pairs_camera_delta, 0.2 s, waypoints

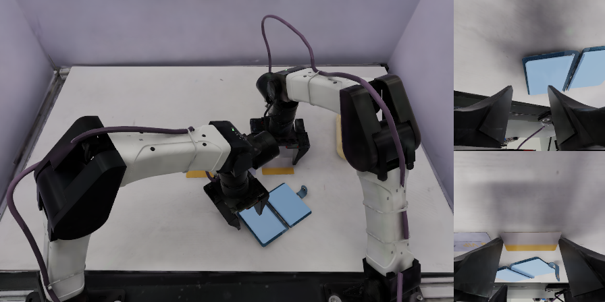R 136 23 843, 0 58 82, 100 -3 2, 85. L 45 150 715, 9 56 82, 82 -51 26, 56. Camera 705, 0 -59 -80

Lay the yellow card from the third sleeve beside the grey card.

R: position x=+0 y=-2 z=-3 rotation rx=+1.5 ry=-0.2 rz=+0.7 grip=-7 | L: position x=+10 y=-8 z=+3 rotation rx=+2.3 ry=+1.8 rz=-1.4 grip=+1
